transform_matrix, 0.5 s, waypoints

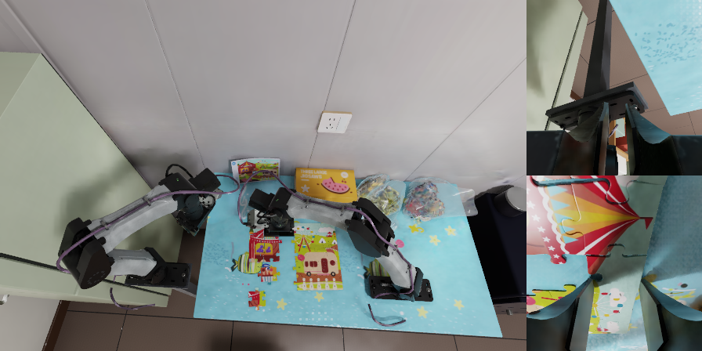R 185 -30 13, 0 0 -100, 100 6 0, 44. L 127 284 116, 0 0 -100, -47 -88 0, 16. Camera -126 46 1001, 47 2 -88, 6 -100 1
right matrix: -0.057 0.998 0.003 0.185 0.998 0.057 0.000 -0.030 0.000 0.003 -1.000 0.013; gripper: 0.044
left matrix: 0.885 -0.466 -0.004 0.127 -0.466 -0.885 -0.001 0.284 -0.003 0.003 -1.000 0.116; gripper: 0.016

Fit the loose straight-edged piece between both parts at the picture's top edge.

right matrix: -0.055 0.998 0.006 0.184 0.998 0.055 0.012 -0.029 0.012 0.006 -1.000 0.010; gripper: 0.000
left matrix: 0.882 -0.472 -0.010 0.127 -0.472 -0.882 0.000 0.284 -0.009 0.005 -1.000 0.116
